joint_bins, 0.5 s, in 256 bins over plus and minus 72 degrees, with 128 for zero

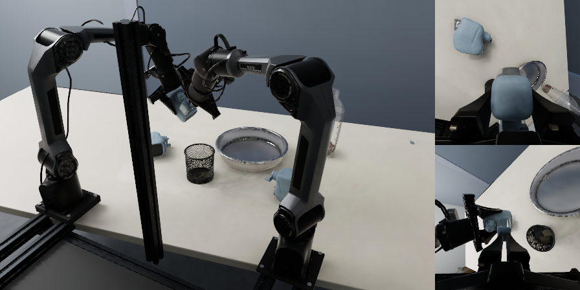R joints 62 91 -73 -18 38 92, 285 49 235, 57 49 -66, -18 -71 -68, 3. L joints -17 98 -81 -9 60 -75, 338 111 194, 26 -25 -93, 77 -53 35, 60. Camera -594 -331 649, 82 28 -50, 33 -94 0

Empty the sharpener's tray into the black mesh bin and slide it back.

129 136 130 113 119 143 0 128 128 128 127 128 128 47
